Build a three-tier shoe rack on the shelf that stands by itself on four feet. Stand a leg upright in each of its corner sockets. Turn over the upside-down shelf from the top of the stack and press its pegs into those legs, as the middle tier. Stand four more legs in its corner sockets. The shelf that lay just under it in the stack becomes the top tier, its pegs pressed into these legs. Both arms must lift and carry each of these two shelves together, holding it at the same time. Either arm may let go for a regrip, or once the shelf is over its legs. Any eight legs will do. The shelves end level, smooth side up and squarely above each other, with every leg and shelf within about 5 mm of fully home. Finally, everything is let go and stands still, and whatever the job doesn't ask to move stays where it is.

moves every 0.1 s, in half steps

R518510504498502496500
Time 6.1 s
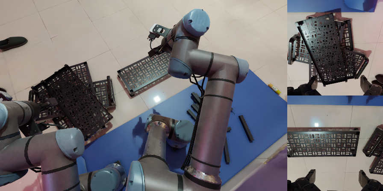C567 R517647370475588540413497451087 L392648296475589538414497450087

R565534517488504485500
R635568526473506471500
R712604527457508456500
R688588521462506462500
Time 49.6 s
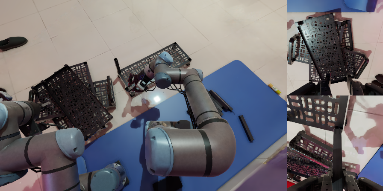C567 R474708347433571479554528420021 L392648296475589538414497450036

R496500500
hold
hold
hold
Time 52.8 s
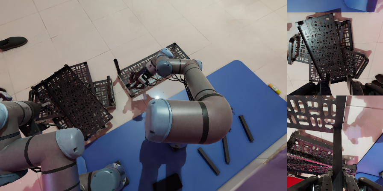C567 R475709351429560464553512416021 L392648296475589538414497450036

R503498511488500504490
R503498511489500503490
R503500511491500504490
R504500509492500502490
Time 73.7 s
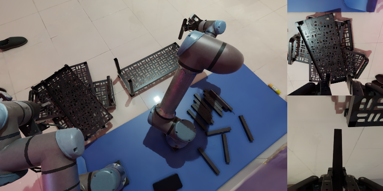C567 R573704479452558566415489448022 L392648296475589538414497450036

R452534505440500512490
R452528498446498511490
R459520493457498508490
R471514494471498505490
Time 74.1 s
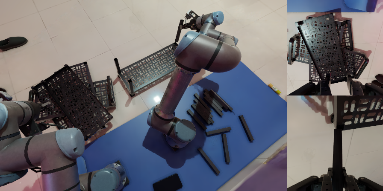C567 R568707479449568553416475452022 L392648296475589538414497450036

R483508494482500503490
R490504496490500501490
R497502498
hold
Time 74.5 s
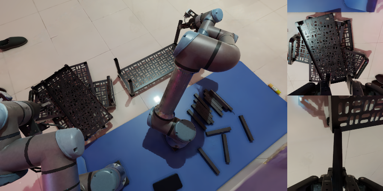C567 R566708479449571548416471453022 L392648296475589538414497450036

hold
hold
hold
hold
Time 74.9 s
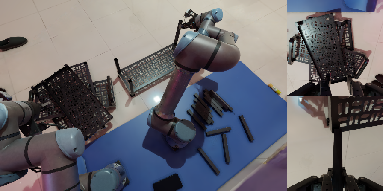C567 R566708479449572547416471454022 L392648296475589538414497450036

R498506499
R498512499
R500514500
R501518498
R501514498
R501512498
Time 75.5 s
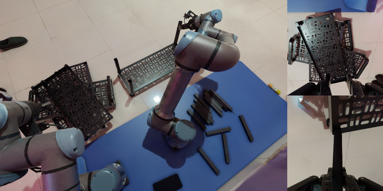C567 R566710479449572547416471454022 L392648296475589538414497450036

R500508500
R500506500
R501504503
R501502506
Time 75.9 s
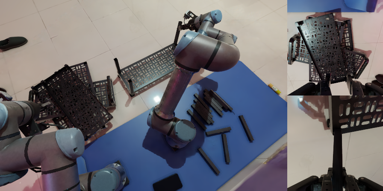C567 R566711479449572547416471454022 L392648296475589538414497450036

R501500506504500500490
R501498506507500500490
R500494500513500499490
R500494493518500497490
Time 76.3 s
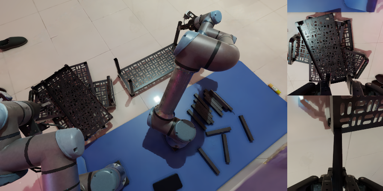C567 R566711479449571549416472453022 L392648296475589538414497450036

R500494486522500495490
R499490483525500494490
R499492483523500493490
R499492483522500495490
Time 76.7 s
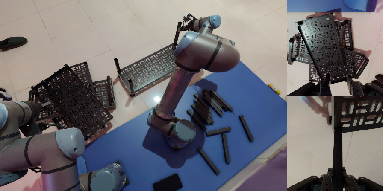C567 R565710478450566555416478450022 L392648296475589538414497450036

R499494483520502494490
R499494483520502494490
R500494486517502496490
R501494487517500496490
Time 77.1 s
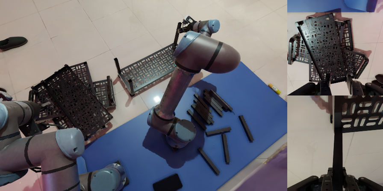C567 R565710476451563560415483449022 L392648296475589538414497450036

R501496487514500497490
R500496488514500497490
R500496488514500497490
R500496488514500497490
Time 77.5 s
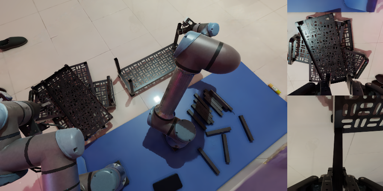C567 R565710474452560564415488448022 L392648296475589538414497450036

R502496489512500496490
R501496491511500497490
R501498491511500497490
R501498491509500496490
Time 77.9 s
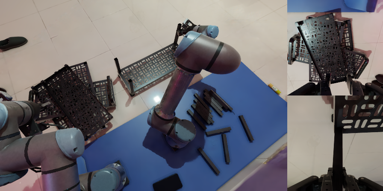C567 R565710473453557567415491448022 L392648296475589538414497450036

R501498491509500496490
R500498493508500498490
R501500494508500498490
R501500494508500498490
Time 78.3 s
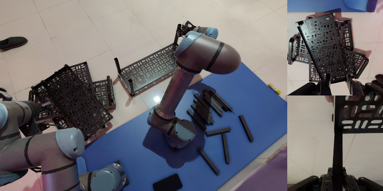C567 R564710472453556569415494447022 L392648296475589538414497450036

R501502494508500498490
R501504494508500498490
R501504494507500500490
R500502496
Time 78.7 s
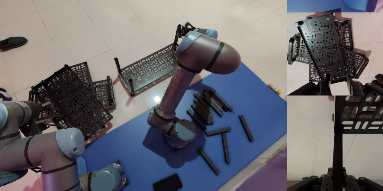C567 R564710472454554570415496447022 L392648296475589538414497450036

R502502497
hold
hold
hold
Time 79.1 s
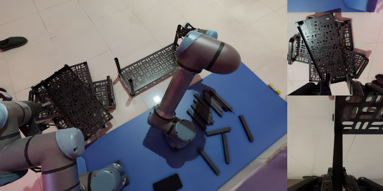C567 R564710472453553571415497447022 L392648296475589538414497450036

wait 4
R498502496501500498490
R497502493504500498490
R496504491
R496504491
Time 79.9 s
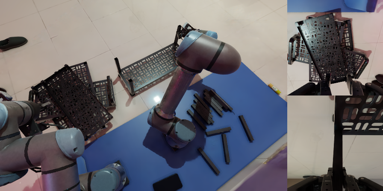C567 R564710471454552572415498447022 L392648296475589538414497450036

R496504491504500498490
R496504491
R496504491506500499490
R496504491
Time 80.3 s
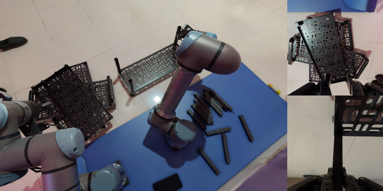C567 R564711470454552572415499447022 L392648296475589538414497450036

R498502492
R497504493
R497504493
R496506495
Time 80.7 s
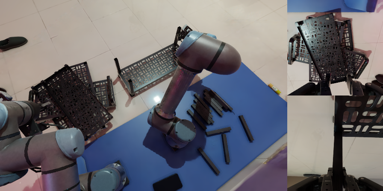C567 R564712469454551573415500447022 L392648296475589538414497450036

R496506495
R498504496503500499490
R498504496
R498506499
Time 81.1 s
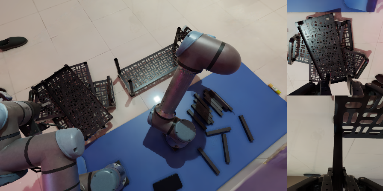C567 R564712468455550573415500447022 L392648296475589538414497450036

R498506499
R498506499
R498508499
R498508499
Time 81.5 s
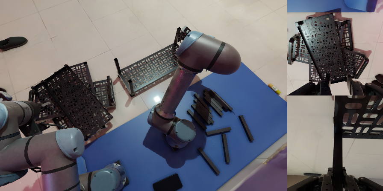C567 R564713468455550574415501447022 L392648296475589538414497450036

R498506499
R498504499
hold
hold
R498502499499500502524
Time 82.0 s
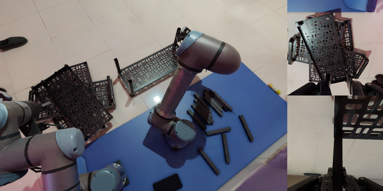C567 R564713468455550574415501447022 L392648296475589538414497450036

R498502499499500502524
R498502499499500502524
R498502499500500500524
R500502500500500500523
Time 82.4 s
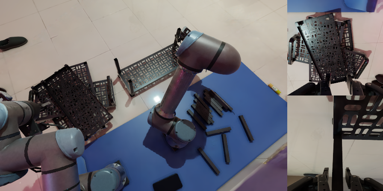C567 R564714468455550574415500447041 L392648296475589538414497450036

R499498502500500500508
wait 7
R505490492
R510482485
R512478481
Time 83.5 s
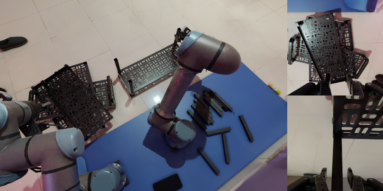C567 R564713468454550574415500447045 L392648296475589538414497450036

R515472476
R516470475
R518466471
R518466471
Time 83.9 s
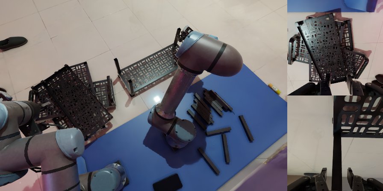C567 R565709465454550574415500447045 L392648296475589538414497450036

R519464469
R519464469
R517468473
R513478480
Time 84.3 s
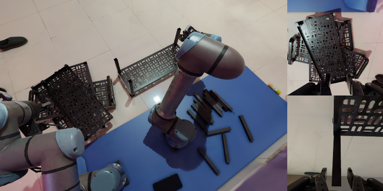C567 R567705462454550574415500447045 L392648296475589538414497450036

R510486488
R507492493
R505496496
hold
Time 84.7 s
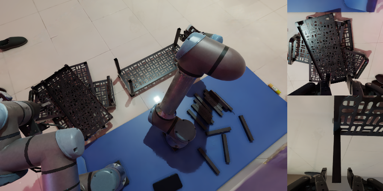C567 R568704461454550574415500447045 L392648296475589538414497450036

hold
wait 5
R498504499498500499500
R501512494492504495500
R505524484484506488500
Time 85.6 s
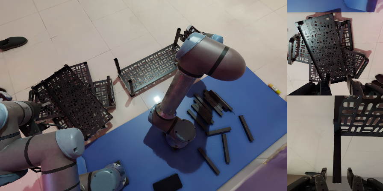C567 R569704460455551573415500448045 L392648296475589538414497450036

R509536470472510480500
R512550451461512471500
R517558428451514465500
R521564402442514457500
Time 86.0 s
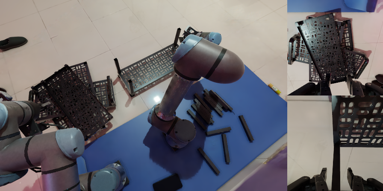C567 R570710455465565567412502452045 L392648296475589538414497450036

R527564378435514452500
R529558355431510448500
R533546339431508445500
R534534328432504446500
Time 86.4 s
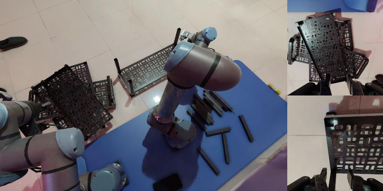C567 R574717439484587547411508455045 L392648296475589538414497450036

R534520328438500449500
R533508339444498453500
R528498362453496461500
R521496395464496471500
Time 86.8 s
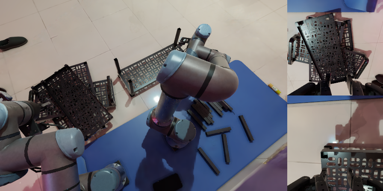C567 R578719420502597525413514453045 L392648296475589538414497450036

R514494433477498481500
R507496462486498489500
R503498480494500494500
R501500491
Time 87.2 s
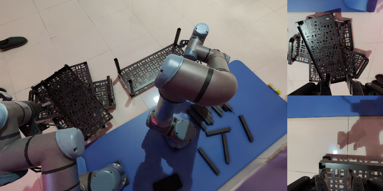C567 R579718414508598518414516451045 L392648296475589538414497450036

R500500496
hold
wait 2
R504512479492500497500
R520540418470504491500
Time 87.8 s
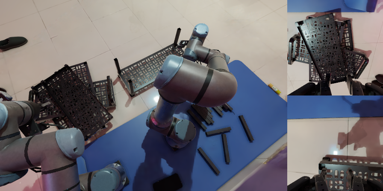C567 R580718412509598517414516451045 L392648296475589538414497450036

R539568336444506484500
R555584254416506476500
R548568284428506479500
R552556254418502477500
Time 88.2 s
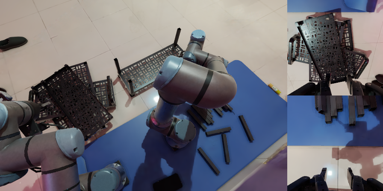C567 R585727390517598490414510450045 L392648296475589538414497450036

R547536263419498478500
R540522294429496481500
R528512350447496486500
R516504406468496491500
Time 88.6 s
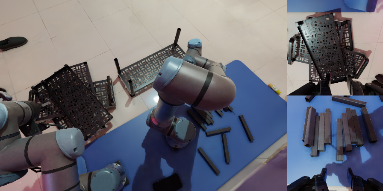C567 R589731367525590464415502447045 L392648296475589538414497450036

R509502449482498496500
R504500474491498499500
R503500488
R501500494
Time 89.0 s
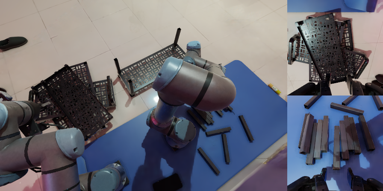C567 R590731361527587458416500446045 L392648296475589538414497450036

hold
hold
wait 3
R504512498
R515538488
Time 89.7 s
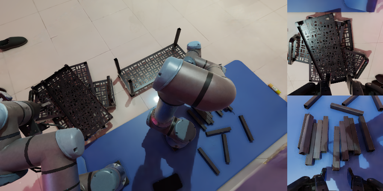C567 R590731360527587458416499446045 L392648296475589538414497450036

R525572471
R533600455
R532610445
R528596447
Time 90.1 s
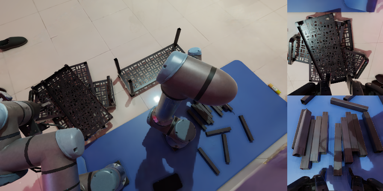C567 R594741356526587458416500446045 L392648296475589538414497450036

R518568460
R511540474
R505522484
R503510492
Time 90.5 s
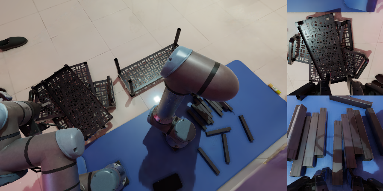C567 R596748352526587458416500446045 L392648296475589538414497450036

R500506496
hold
hold
hold
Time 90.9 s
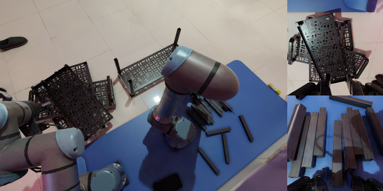C567 R596748352527587458416500446045 L392648296475589538414497450036

hold
R502498501501500498460
R501498503501500498460
R499498502501500498460
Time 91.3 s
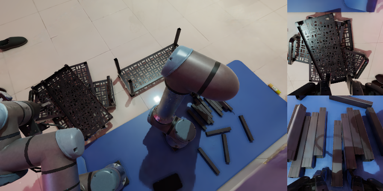C567 R596748352527587458416500446041 L392648296475589538414497450036

hold
R499498502500500500463
R500500500500500500478
R500500500500500500478
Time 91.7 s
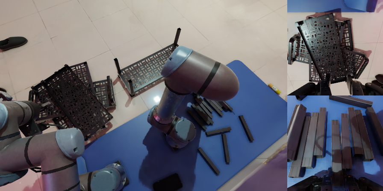C567 R596748352527587458416500446022 L392648296475589538414497450036

R500500500500500500478
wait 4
R500488500
R500476500
R500464500
R502456501
R502454501
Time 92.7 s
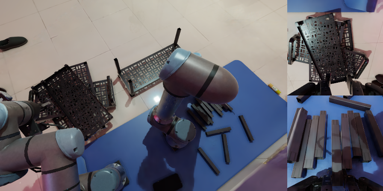C567 R596744352527587458416500446022 L392648296475589538414497450036

R502452501
R500450500
R500456500
R500456500
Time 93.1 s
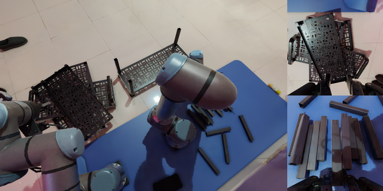C567 R596739352527587458416500446022 L392648296475589538414497450036

R500456500
R502454501
R502452501
R502450501
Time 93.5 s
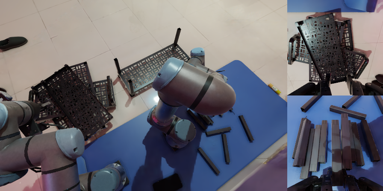C567 R596733352527587458416500446022 L392648296475589538414497450036

R500450500
R500450500
R500456500
R500466500
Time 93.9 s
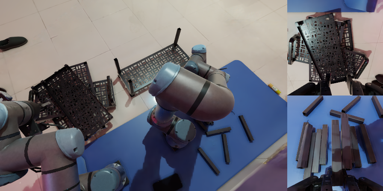C567 R596728352527587458416500446022 L392648296475589538414497450036

R500478500
R502488501
R502494501
hold
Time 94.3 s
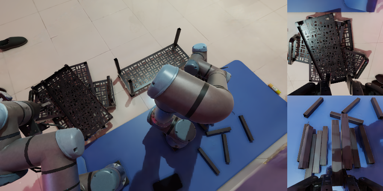C567 R596726352527587458416500446022 L392648296475589538414497450036

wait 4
R500498514505502503490
R503488556522508509490
R506470615545514519490
R515444672566518527490
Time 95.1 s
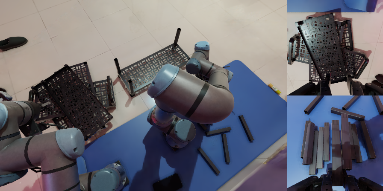C567 R596724358523591464414501449022 L392648296475589538414497450036

R521416711580518531490
R527396717582514530490
R526402684570510525490
R521424629549506516490
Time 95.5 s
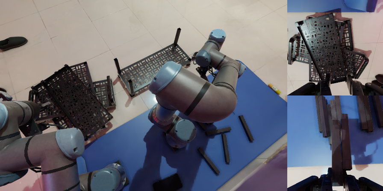C567 R598716380511599491411506455022 L392648296475589538414497450036

R513450577530504509490
R508472540516502505490
R504488519508500503490
R501494510
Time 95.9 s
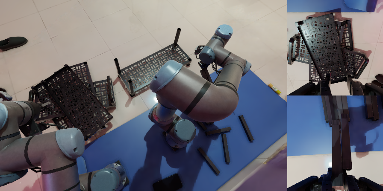C567 R600709389507600503410507457022 L392648296475589538414497450036

R500498504
hold
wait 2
R498502503502500501490
R494506517507500507490
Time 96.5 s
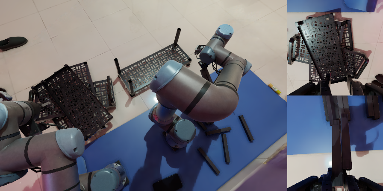C567 R600709390506600504410508457022 L392648296475589538414497450036

R490512539515498514490
R483516565525498525490
R479518591535496534490
R478510614547494541490
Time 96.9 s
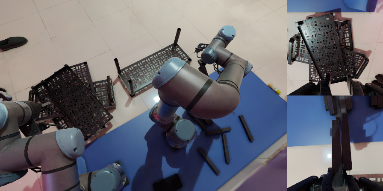C567 R598711397497599514410504457022 L392648296475589538414497450036

R479500631557492548490
R484484643565490550490
R493468647571490549490
R501450645575490549490
